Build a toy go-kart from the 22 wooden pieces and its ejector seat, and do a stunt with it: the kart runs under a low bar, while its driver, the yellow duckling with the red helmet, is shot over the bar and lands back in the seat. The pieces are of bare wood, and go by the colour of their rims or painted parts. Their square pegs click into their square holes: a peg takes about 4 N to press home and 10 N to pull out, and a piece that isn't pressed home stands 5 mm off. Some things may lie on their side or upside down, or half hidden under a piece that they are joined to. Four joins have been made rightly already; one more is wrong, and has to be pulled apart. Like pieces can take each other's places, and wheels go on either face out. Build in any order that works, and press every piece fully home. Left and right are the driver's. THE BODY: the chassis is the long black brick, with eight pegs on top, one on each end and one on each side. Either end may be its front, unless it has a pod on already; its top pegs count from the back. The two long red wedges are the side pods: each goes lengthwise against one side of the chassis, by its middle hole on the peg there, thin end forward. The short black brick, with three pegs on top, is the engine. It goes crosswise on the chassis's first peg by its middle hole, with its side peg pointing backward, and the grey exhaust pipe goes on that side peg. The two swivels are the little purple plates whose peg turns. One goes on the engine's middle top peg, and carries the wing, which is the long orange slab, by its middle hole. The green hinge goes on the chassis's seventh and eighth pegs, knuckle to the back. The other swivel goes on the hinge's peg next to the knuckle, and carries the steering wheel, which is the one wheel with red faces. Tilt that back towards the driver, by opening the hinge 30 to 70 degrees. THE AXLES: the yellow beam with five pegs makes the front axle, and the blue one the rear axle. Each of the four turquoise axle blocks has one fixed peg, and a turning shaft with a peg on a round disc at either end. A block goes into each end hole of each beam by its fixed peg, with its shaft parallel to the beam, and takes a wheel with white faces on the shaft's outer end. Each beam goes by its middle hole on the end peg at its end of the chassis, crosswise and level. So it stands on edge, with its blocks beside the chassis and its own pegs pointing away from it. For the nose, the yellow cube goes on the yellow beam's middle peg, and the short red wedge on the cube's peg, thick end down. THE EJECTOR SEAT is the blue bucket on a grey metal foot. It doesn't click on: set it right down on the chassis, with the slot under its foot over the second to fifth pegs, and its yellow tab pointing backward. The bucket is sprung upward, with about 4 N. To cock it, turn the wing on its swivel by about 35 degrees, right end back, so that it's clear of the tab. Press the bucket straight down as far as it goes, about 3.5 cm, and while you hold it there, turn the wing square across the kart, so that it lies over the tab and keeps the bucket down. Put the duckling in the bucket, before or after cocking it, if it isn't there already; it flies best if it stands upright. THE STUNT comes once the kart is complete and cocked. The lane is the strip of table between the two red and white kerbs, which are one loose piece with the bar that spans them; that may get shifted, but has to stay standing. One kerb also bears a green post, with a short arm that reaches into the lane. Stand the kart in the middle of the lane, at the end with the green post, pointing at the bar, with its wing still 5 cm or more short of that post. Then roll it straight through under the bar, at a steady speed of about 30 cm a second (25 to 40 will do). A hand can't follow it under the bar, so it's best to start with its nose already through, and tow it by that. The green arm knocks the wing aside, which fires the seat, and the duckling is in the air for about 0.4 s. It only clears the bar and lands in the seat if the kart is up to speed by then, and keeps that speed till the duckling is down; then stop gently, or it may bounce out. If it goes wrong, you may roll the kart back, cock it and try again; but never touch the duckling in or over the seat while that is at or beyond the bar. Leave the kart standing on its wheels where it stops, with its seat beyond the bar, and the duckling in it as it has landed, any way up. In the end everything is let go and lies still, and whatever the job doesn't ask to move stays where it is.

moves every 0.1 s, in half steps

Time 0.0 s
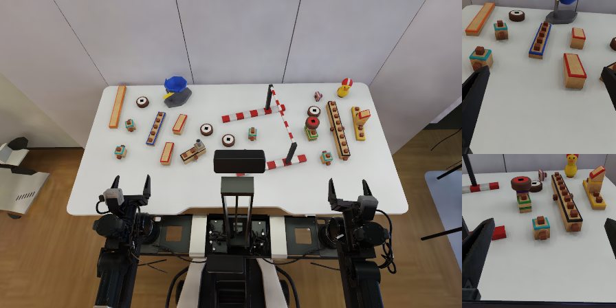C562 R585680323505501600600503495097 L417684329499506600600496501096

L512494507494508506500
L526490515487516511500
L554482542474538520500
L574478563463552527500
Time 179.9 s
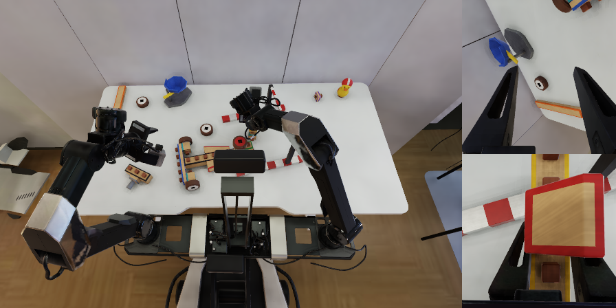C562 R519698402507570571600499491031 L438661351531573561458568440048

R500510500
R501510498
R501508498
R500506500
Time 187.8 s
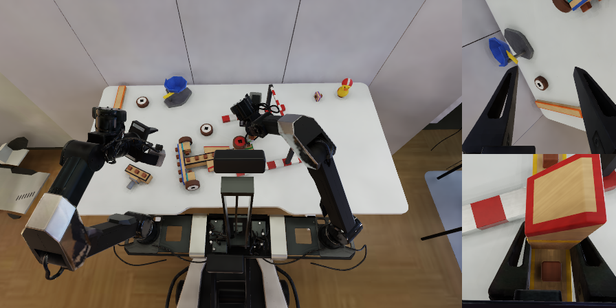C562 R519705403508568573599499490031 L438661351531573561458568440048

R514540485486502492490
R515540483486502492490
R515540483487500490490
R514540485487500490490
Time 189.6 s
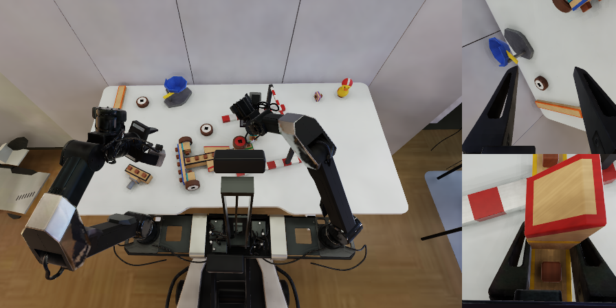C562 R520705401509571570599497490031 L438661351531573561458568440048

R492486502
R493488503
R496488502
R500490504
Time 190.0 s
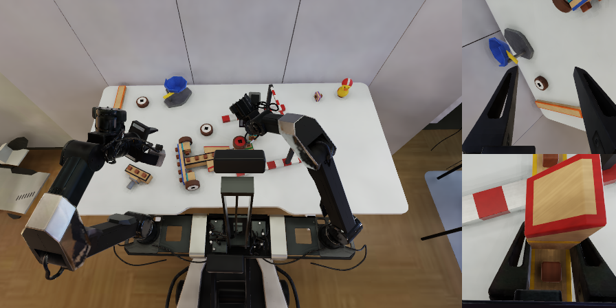C562 R519704401508571570600497491031 L438661351531573561458568440048

R501494503
hold
hold
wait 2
R500488500
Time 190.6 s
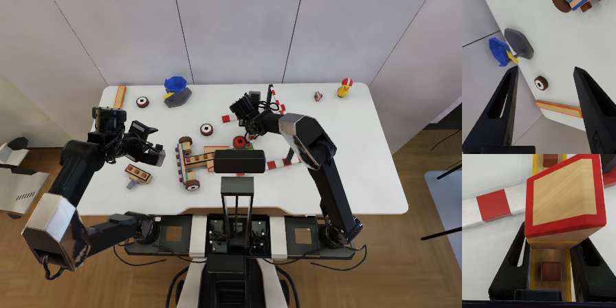C562 R519703401508570571600498491031 L438661351531573561458568440048

R500476500
R499470502
R498470503
R499484502
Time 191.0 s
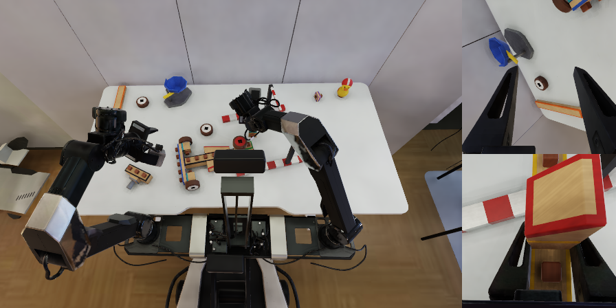C562 R518699401507570571600498491031 L438661351531573561458568440048

R500494500
hold
hold
hold
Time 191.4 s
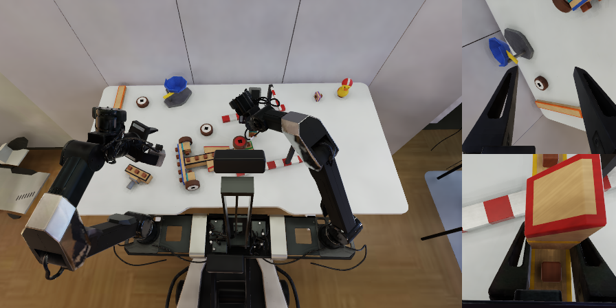C562 R518698401508570571600498491031 L438661351531573561458568440048

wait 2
R500514500
R500524500501500498490
R503530499
R503522499
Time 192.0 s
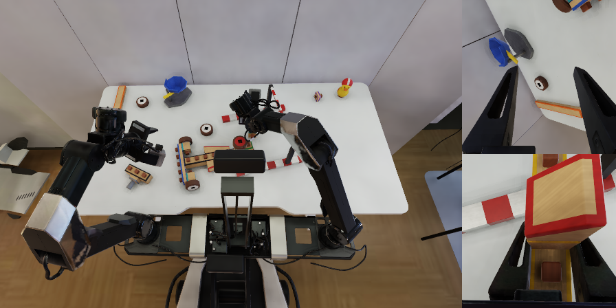C562 R518700401507570571600498491031 L438661351531573561458568440048

R503520499
R501518498
R501520498
R503518499
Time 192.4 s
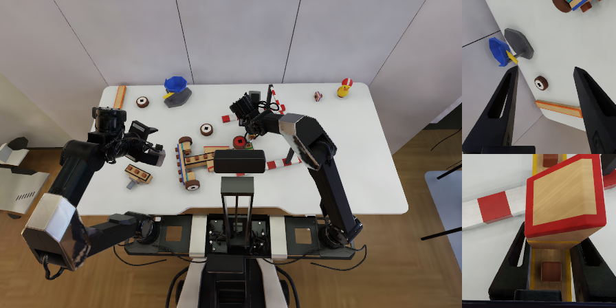C562 R518703401507570571600498491031 L438661351531573561458568440048

R501516498
R501516498
R501512498501502498514
R501508498499502497512
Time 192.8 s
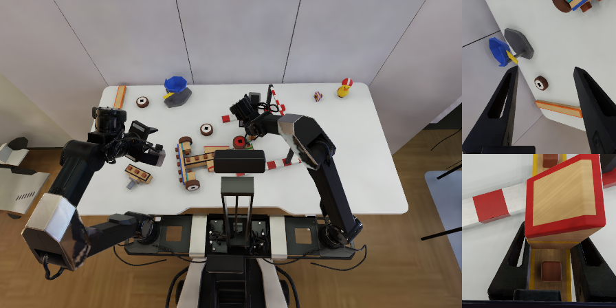C562 R519705401508569572600498491037 L438661351531573561458568440048

R499506497498500499510
R498506499
R499508497
R501508498
R503508499487502502500
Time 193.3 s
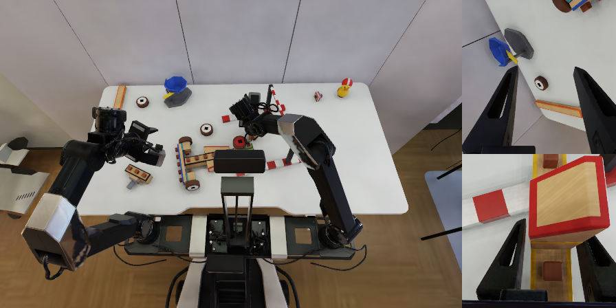C562 R519705401508571570600497491042 L438661351531573561458568440048

R503506499474502505500
R502500504470502508500
R507494509472504509500
R505496508484504504500
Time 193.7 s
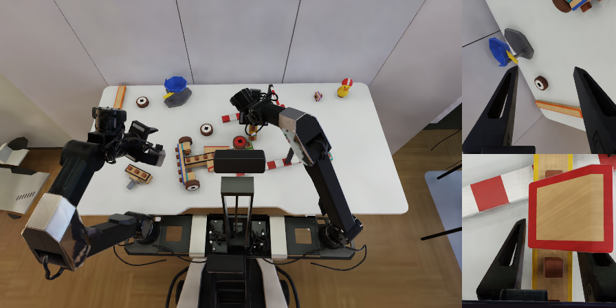C562 R518706400505583556600500491042 L438661351531573561458568440048

R502498508
hold
hold
hold
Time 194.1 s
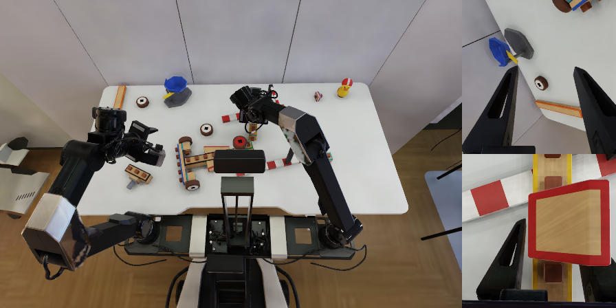C562 R518705401506584555599500490042 L438661351531573561458568440048

hold
R504500500501500503500
R504500500502502504500
R507498500502502504460
R504496500502500501460
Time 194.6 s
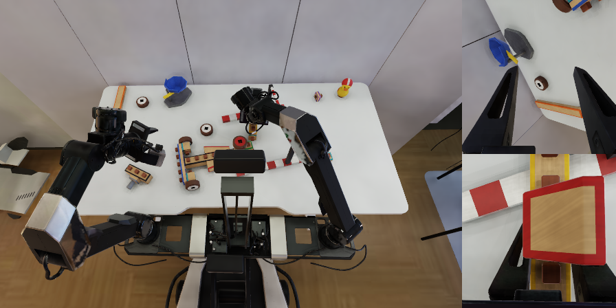C562 R519706401505583555599502489031 L438661351531573561458568440048

R504498500500500500470
R502498501500500500470
R502498501500500500470
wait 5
R500480500
R499460502
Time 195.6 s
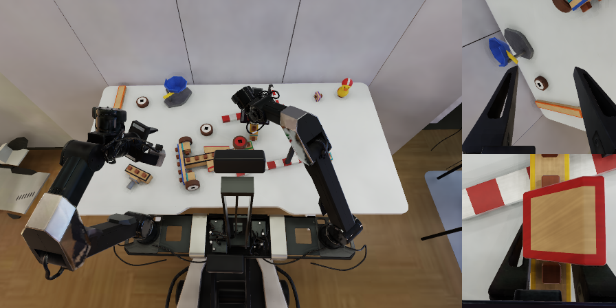C562 R520704400505584554599501489031 L438661351531573561458568440048

R484416507508494507490
R469384512514488511490
R475364487513480513490
R482360464510474515490
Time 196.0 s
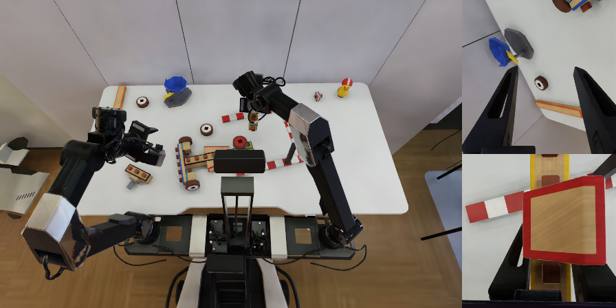C562 R517685399495582557600506499031 L438661351531573561458568440048

R529380436504476512490
R566398428504478509490
R607422426501484505490
R622432436503488507490
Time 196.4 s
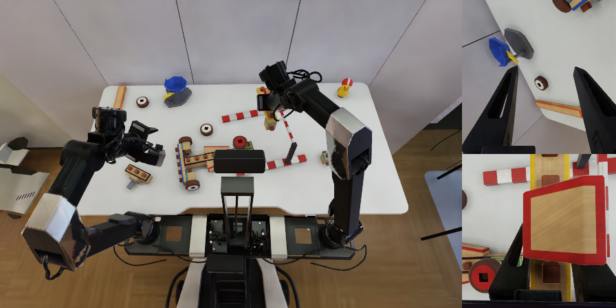C562 R529666386481580557598512516031 L438661351531573561458568440048

R629450440504490505490
R632458443507490504490
R637478447510494503490
R640492449512496503490
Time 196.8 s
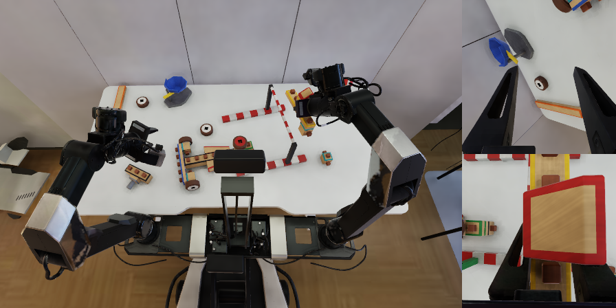C562 R554659375473577558596514526031 L438661351531573561458568440048

R638518445511500502490
R636536444513502501490
R621566442513506501490
R610586440513510501490
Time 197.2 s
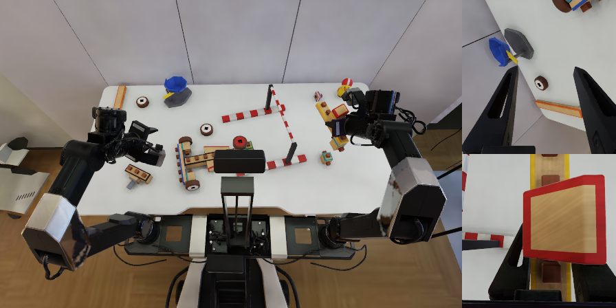C562 R578667365472570566595512529031 L438661351531573561458568440048

R585612439508512498490
R571626444507518497490
R551626442497520489490
R542618437489526484490
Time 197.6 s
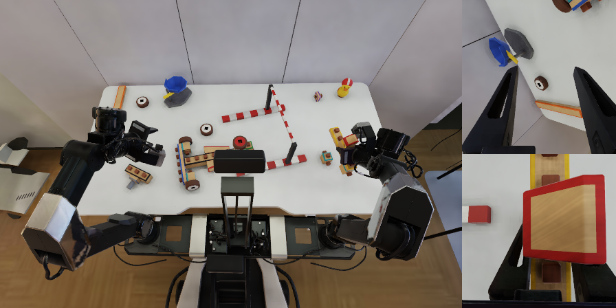C562 R592690354484570570598506517031 L438661351531573561458568440048

R521580450490516485490
R504548463493508489490
R499518483499502495490
R498504496
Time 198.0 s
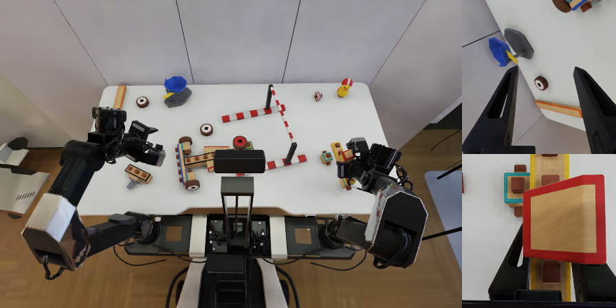C562 R593699347493574567599500511031 L438661351531573561458568440048

hold
hold
hold
hold
hold
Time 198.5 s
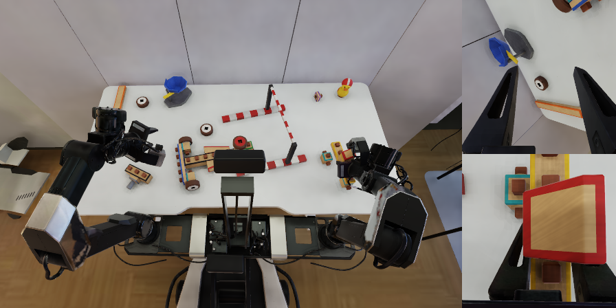C562 R593698348492573568599500511031 L438661351531573561458568440048

hold
hold
R487502490
R479504480
R476504478
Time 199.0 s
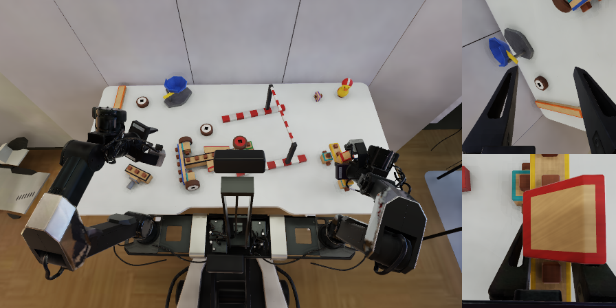C562 R591699346492573568599500512031 L438661351531573561458568440048

R481502482
R483502485
R485502486
R487502487
